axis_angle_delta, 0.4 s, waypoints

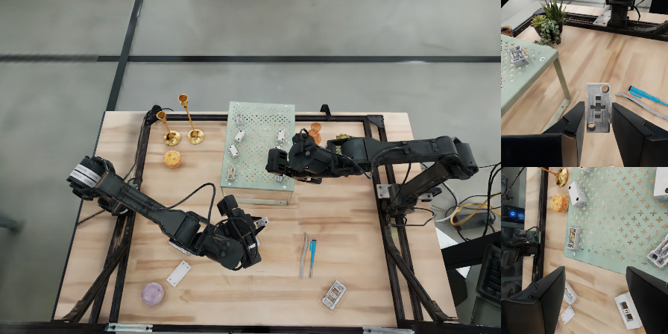R 35 -52 259, 28 65 -70, 8 -75 -66, 47. L -102 -5 199, 41 -76 -51, -90 -42 -10, 20. Camera -310 10 1022, 42 1 -91, 1 -100 -1

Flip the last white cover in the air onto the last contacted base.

right position: -3.3 0.4 -0.1; rotation: 0.95 0.22 0.21 20.1; gripper: 4.8
left position: 2.0 0.3 2.9; rotation: -0.90 -0.41 0.15 15.4; gripper: 0.0
